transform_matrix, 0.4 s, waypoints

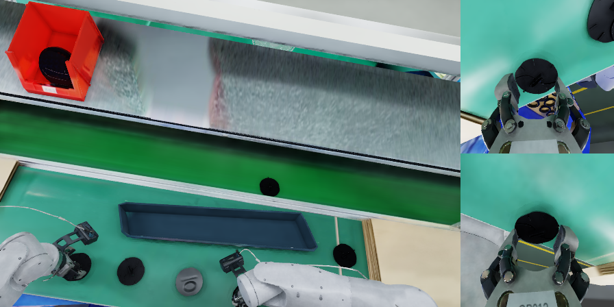R 246 -131 42, -1 -1 -100, 51 -86 0, 75. L 290 408 42, 11 -11 -99, -60 -80 2, 74. Camera 148 24 1016, 54 -6 -84, 7 -99 11
right matrix: 0.863 0.506 -0.012 0.246 0.506 -0.863 -0.006 -0.131 -0.013 -0.001 -1.000 0.042; gripper: 0.075
left matrix: 0.790 -0.602 0.115 0.290 -0.593 -0.798 -0.106 0.408 0.156 0.016 -0.988 0.042; gripper: 0.074

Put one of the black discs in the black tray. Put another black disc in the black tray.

right matrix: 0.861 0.508 0.007 0.250 0.508 -0.861 0.001 -0.129 0.006 0.002 -1.000 0.076; gripper: 0.062
left matrix: 0.786 -0.603 0.136 0.295 -0.593 -0.798 -0.108 0.408 0.174 0.004 -0.985 0.076; gripper: 0.062
